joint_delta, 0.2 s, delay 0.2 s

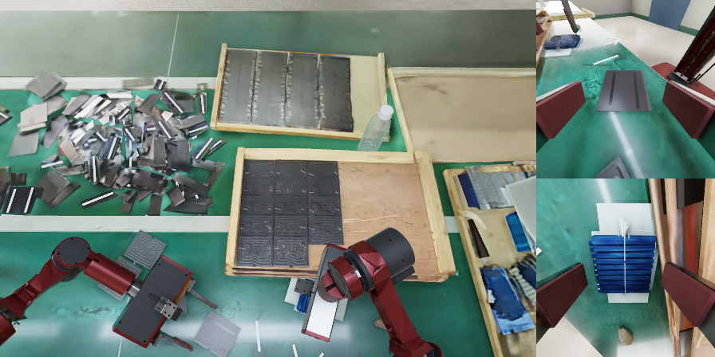R joints 143 -101 -114 -57 13 109 -43, 478 -90 44, 1 0 -100, 95 -31 1, 76. L joints -122 -75 143 -48 78 -79 -65, 423 162 35, -42 -78 -47, -88 47 0, 84. Camera 404 8 804, 42 1 -91, 1 -100 -1

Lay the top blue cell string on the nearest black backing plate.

R498500497505498493501499 L505499498504499504506499
